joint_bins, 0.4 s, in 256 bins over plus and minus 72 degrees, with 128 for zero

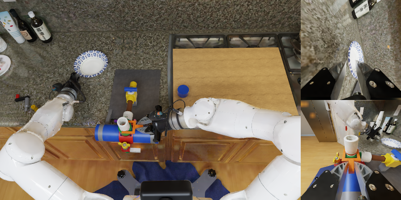R joints 55 -62 -63 -120 109 -16 26, 347 102 167, 7 87 -50, 100 -7 1, 13. L joints 142 42 -97 -82 155 -4 -12, 676 436 66, 88 4 -47, 46 -29 84, 24. Camera -12 0 1031, 49 6 -87, 0 -100 -7

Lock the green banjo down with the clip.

127 126 131 129 130 129 127 0 128 128 128 128 128 128 128 71
